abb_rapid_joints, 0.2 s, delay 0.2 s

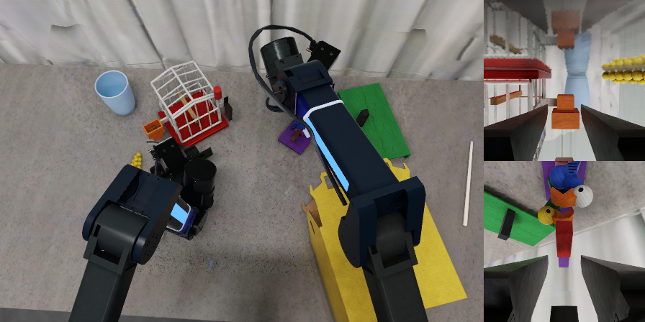R joints 20 153 140 -52 31 48, 591 -135 173, 50 -36 -79, 58 81 0, 33. L joints -20 153 70 57 -51 -22, 513 198 50, 80 51 -31, -54 84 0, 41. Camera 138 -3 873, 39 2 -92, 2 -100 -2
T_ROB_R: MoveAbsJ [20.1,152.8,140.0,-52.0,31.3,48.5], vmax, fine, tool0;
T_ROB_R: g_MoveTo 33.4;
T_ROB_L: MoveAbsJ [-20.4,152.5,70.5,57.0,-50.6,-21.7], vmax, fine, tool0;
T_ROB_L: g_MoveTo 41.0;

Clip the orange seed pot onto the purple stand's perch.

T_ROB_R: MoveAbsJ [20.1,152.9,136.6,-48.4,31.4,48.7], vmax, fine, tool0;
T_ROB_R: g_MoveTo 33.9;
T_ROB_L: MoveAbsJ [-18.2,154.2,74.5,55.2,-49.0,-20.5], vmax, fine, tool0;
T_ROB_L: g_MoveTo 41.8;
